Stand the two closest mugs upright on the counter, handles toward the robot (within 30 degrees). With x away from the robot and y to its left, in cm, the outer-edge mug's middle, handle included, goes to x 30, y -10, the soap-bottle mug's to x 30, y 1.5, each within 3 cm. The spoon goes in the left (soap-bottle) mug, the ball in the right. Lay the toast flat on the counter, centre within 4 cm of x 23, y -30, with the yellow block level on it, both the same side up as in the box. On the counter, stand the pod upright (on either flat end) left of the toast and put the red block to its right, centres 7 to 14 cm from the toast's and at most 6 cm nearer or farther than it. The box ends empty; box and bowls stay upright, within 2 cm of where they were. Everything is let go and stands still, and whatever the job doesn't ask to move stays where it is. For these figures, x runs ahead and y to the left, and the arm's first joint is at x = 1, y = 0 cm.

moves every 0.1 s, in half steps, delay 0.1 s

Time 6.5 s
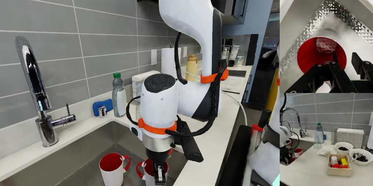C520 R510609335500599510497510401033e548444339

R498516499
R498512499
R497506497
R495502497
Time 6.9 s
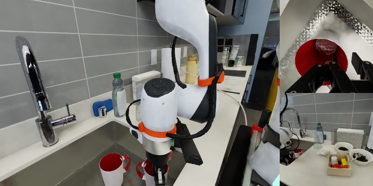C520 R510612335500599510497510401033e546445339

R495500497
hold
hold
hold
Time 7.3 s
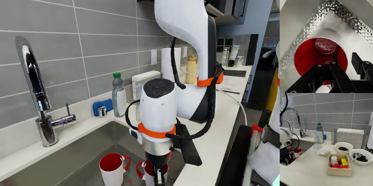C520 R510612335500599510497510401033e545446339

hold
hold
R502500499500500500468
R502500499500500500468
R502498499501500498472
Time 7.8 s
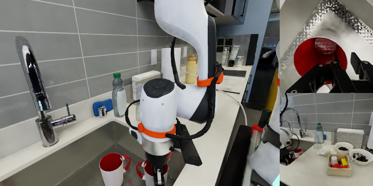C520 R510612335500599510496510401019e545446339

R502498501501500498482
R505468505503500497491
R512440507503500495493
R514398505503500495493
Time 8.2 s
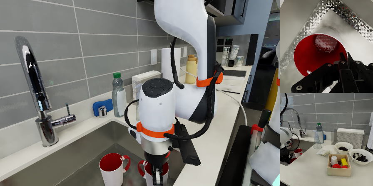C520 R509611334501600509495510401008e548444338

R517360508503498497493
R523334514508496500493
R532364524510494499493
R541360528512492499493e681424365
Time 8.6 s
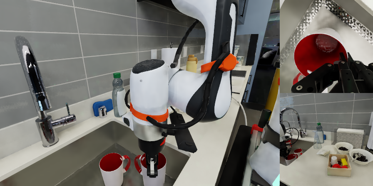C520 R506595331501600505493506400007e561435332

R540356526512494499493
R533344522510494497493e706460360
R523336514509492502493
R517338510509492504493
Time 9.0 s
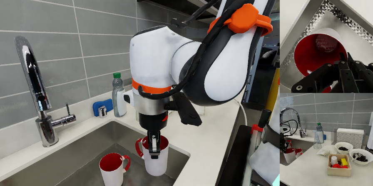C520 R507578333503600507494507400007e581428319

R520382511507494504493
R524426510505496503493
R525464510
R522486506
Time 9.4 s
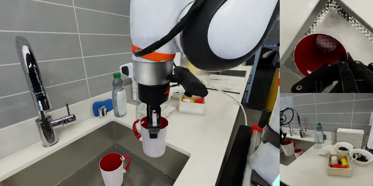C520 R508564334499599511495511401007e597427310

R518492505
R514490505
R511488503
R507488504
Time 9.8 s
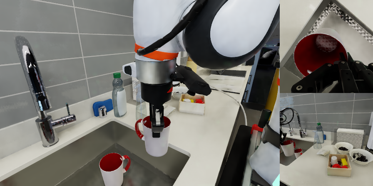C520 R509565334501599510496510401007e599427309

R505490503
R502494501
hold
hold
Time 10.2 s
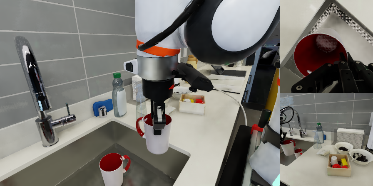C520 R510563335500599511496511401007e601428308

R499504498
R498504499
R498504499
R498502499
R498502499
R498502499
R498502499
R498502499
R498502499
R498502499
R498502499
R496502499
R496500499
R496500499
R496498499
R496498499
R496498507501512502493
R499500513500524500493
R503500524500540500493
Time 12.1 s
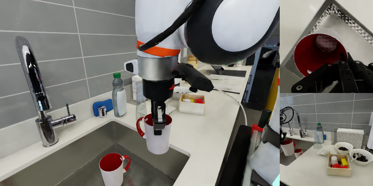C520 R510563335501599510493510401007e601428308

R505502534500552500493
R507502540501558498493
R509502541501560498494
R511500540501562496493
